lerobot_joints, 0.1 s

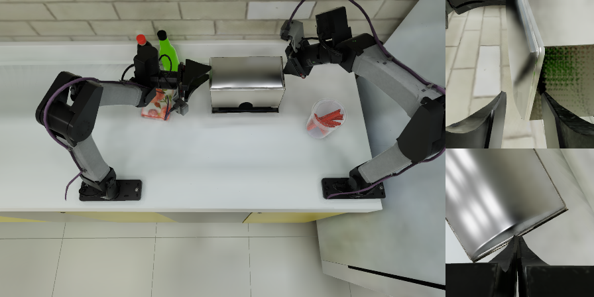R joints 25 93 76 -32 -26 -26, 351 -175 172, 35 64 -68, 87 -49 -2, 0. L joints -26 106 50 41 64 101, 347 78 161, -2 -99 -12, -6 12 -99, 37. Camera -158 25 878, 33 0 -94, -1 -100 -1
{"right_j1.pos": 24.5, "right_j2.pos": 92.9, "right_j3.pos": 75.7, "right_j4.pos": -32.2, "right_j5.pos": -25.8, "right_j6.pos": -25.9, "right_grip.pos": 0, "left_j1.pos": -26.1, "left_j2.pos": 106.4, "left_j3.pos": 49.6, "left_j4.pos": 41.0, "left_j5.pos": 64.2, "left_j6.pos": 100.8, "left_grip.pos": 43}

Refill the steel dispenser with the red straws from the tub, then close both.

{"right_j1.pos": 24.5, "right_j2.pos": 92.9, "right_j3.pos": 75.7, "right_j4.pos": -32.2, "right_j5.pos": -25.8, "right_j6.pos": -25.9, "right_grip.pos": 0, "left_j1.pos": -26.8, "left_j2.pos": 103.9, "left_j3.pos": 50.2, "left_j4.pos": 41.7, "left_j5.pos": 62.6, "left_j6.pos": 99.8, "left_grip.pos": 42}
